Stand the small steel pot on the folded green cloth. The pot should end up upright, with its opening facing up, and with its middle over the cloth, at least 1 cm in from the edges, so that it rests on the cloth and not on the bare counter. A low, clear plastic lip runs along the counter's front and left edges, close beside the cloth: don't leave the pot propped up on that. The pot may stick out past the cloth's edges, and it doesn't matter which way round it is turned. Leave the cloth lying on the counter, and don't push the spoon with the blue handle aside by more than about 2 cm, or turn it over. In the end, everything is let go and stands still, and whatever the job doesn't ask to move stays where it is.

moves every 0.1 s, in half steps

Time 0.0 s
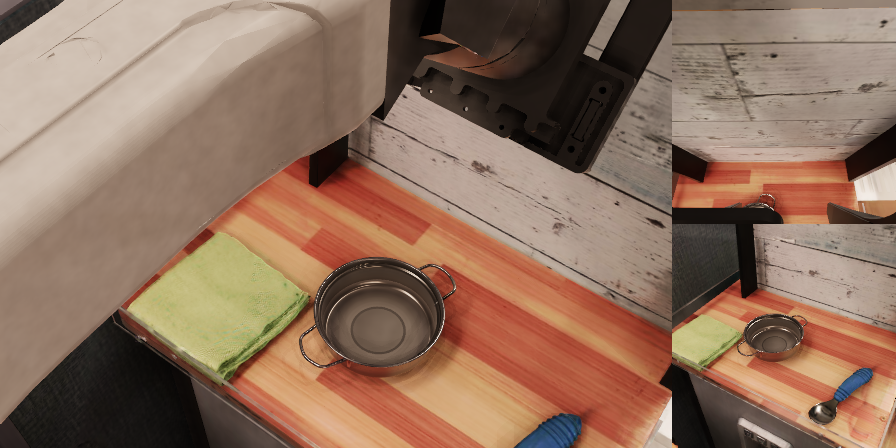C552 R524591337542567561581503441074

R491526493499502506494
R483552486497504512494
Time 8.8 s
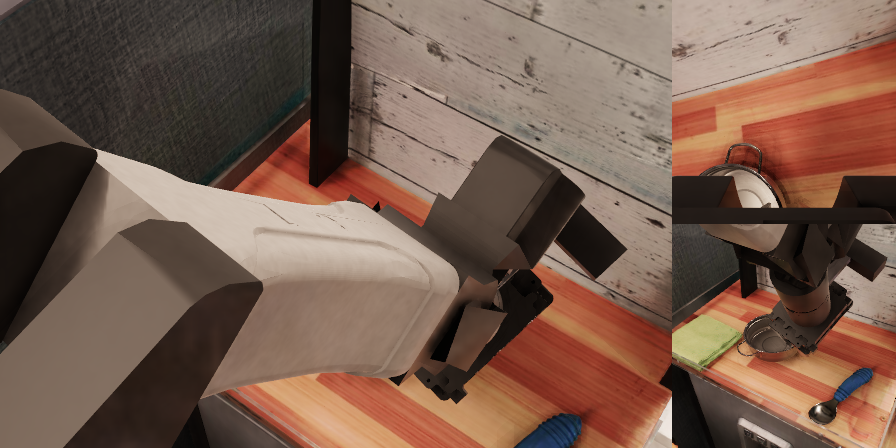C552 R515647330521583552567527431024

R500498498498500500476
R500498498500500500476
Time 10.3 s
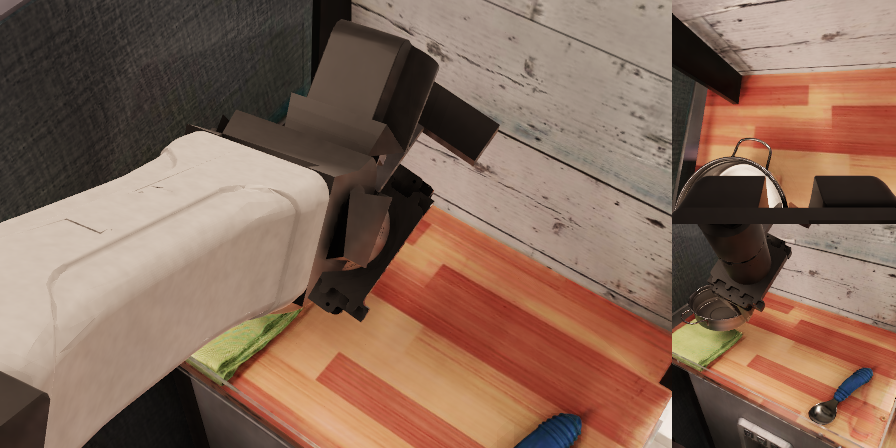C552 R493634337509582557582526449005

R425534509494492505495
R464530500
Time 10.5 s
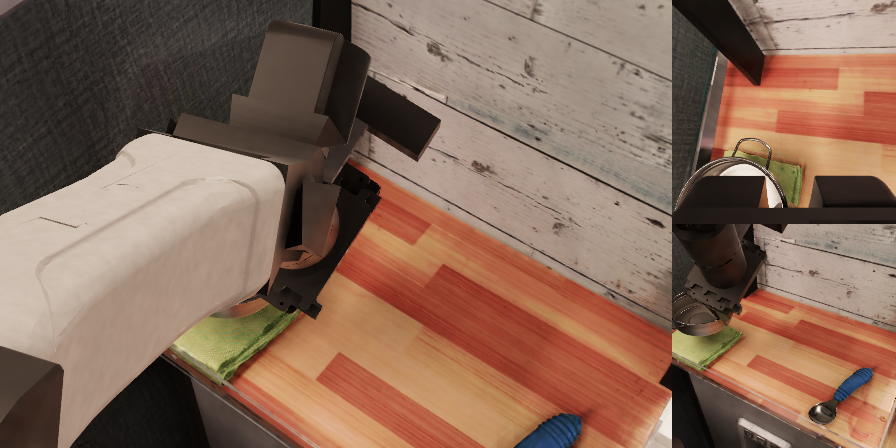C552 R487636337506583555584526452005

R490518503
R501510506502506500495
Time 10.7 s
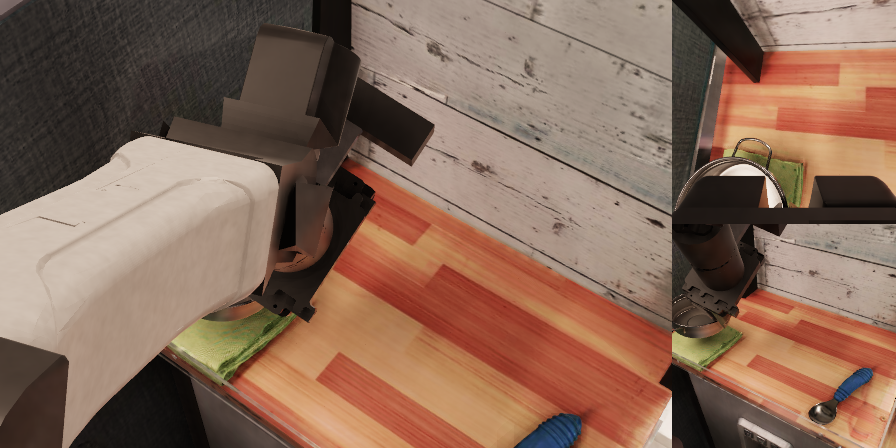C552 R486636337506584555583526451005

R500510504
R498510502
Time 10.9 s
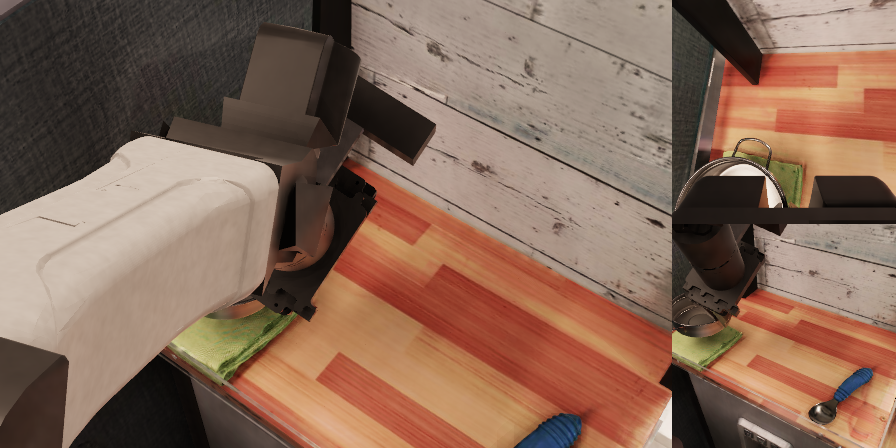C552 R487636337507583555583526450005

R496512502
R496510502
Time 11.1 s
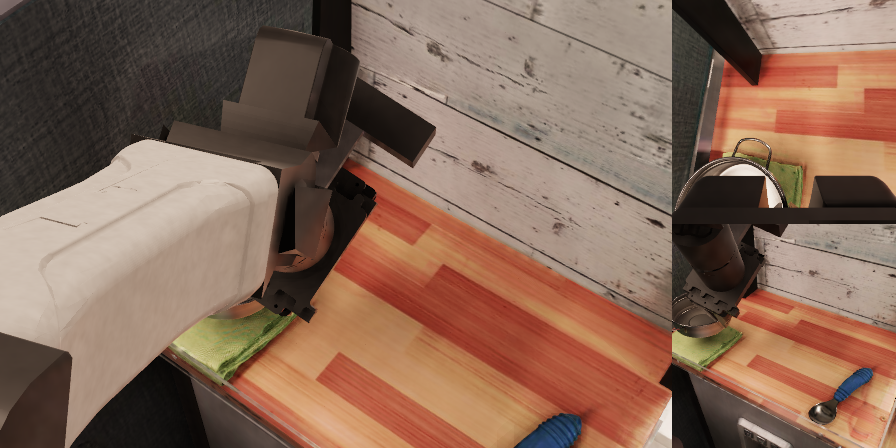C552 R486637337507583555583526450005

R498508500
hold
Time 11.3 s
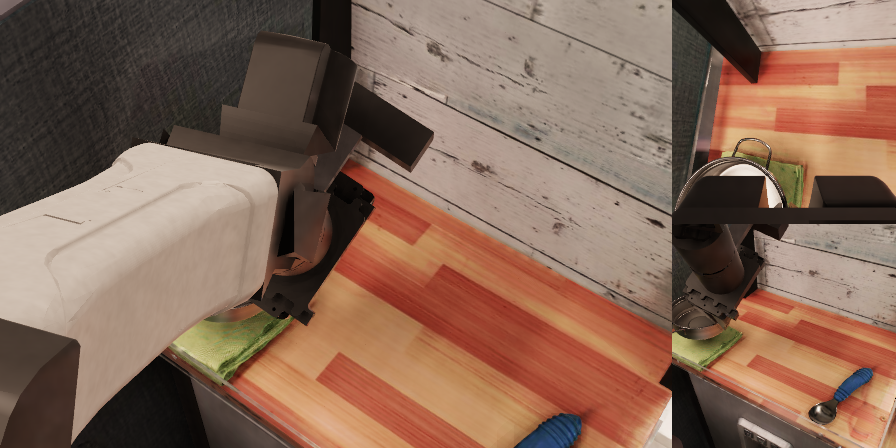C552 R486638337507583555583526450005

hold
hold
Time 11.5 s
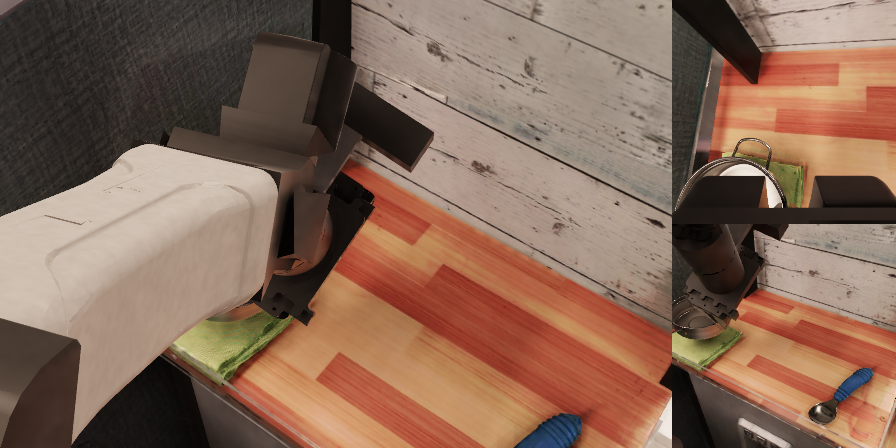C552 R486638337507583555582526450005

hold
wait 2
R500512500
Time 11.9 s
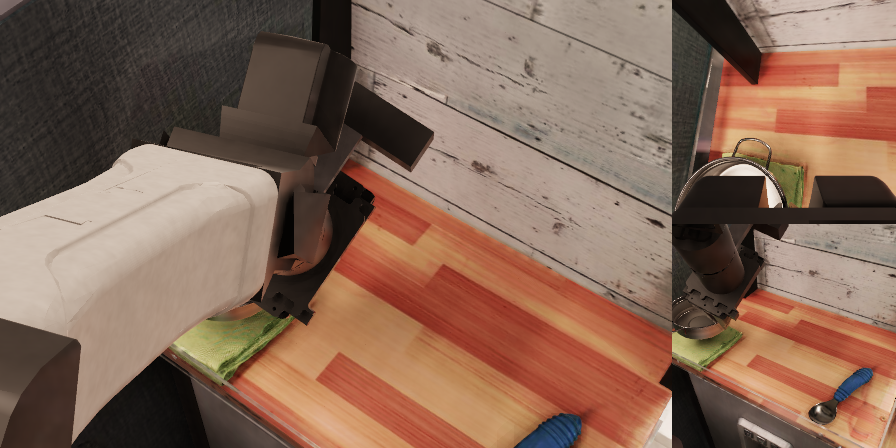C552 R486638337507583555583526450005

R498522500
R498530500
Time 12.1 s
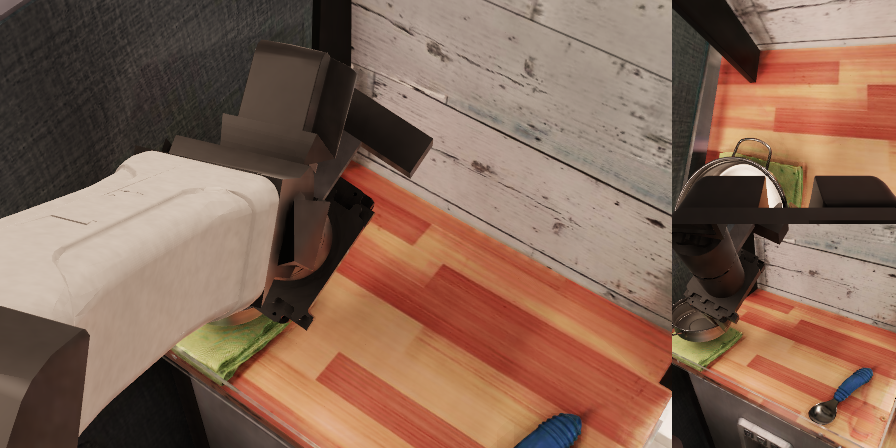C552 R486640337507583555582526450005

R498532502
R501522506
